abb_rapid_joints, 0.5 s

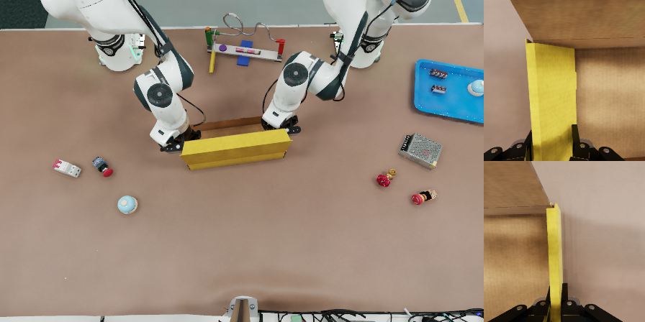R joints 37 22 0 -129 4 151 26, 427 -198 30, -1 2 -100, 13 -99 -2, 10. L joints -60 21 13 -132 -14 155 -42, 375 143 36, 0 -6 -100, 11 -99 6, 40. Camera 875 20 1044, -35 -1 -94, 0 100 -1
T_ROB_R: MoveAbsJ [36.7,21.6,-0.4,-129.5,4.1,151.4,26.3], vmax, fine, tool0;
T_ROB_R: g_MoveTo 9.7;
T_ROB_L: MoveAbsJ [-59.8,20.8,12.5,-132.1,-13.9,154.8,-41.5], vmax, fine, tool0;
T_ROB_L: g_MoveTo 40.3;

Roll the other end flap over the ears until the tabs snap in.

T_ROB_R: MoveAbsJ [37.7,23.6,-1.0,-129.2,3.3,153.4,27.7], vmax, fine, tool0;
T_ROB_R: g_MoveTo 0.0;
T_ROB_L: MoveAbsJ [-61.2,22.1,15.0,-130.6,-9.8,151.7,-45.1], vmax, fine, tool0;
T_ROB_L: g_MoveTo 39.9;
